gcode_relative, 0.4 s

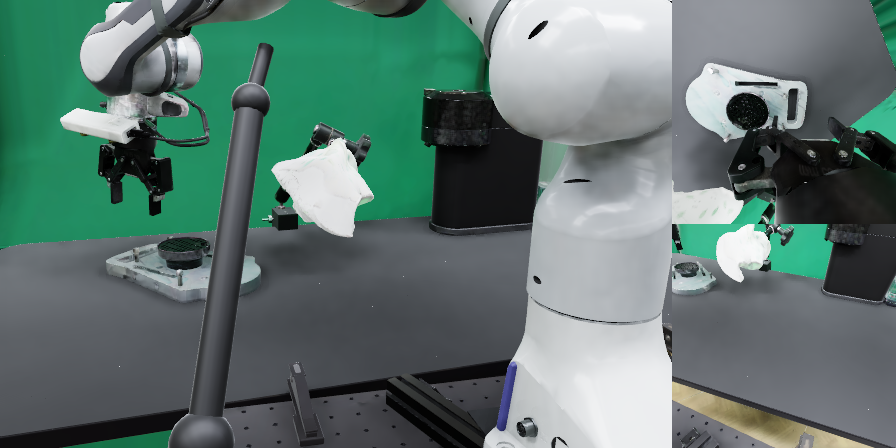R 665 436 109, 8 6 -99, 65 75 10, 83. Camera -428 332 380, 94 -22 -27, -23 -97 2

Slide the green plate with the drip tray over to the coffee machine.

G91 G1 X9.2 Y6.6 Z0.7 A0.6 B-0.6 C-0.2 S83.0
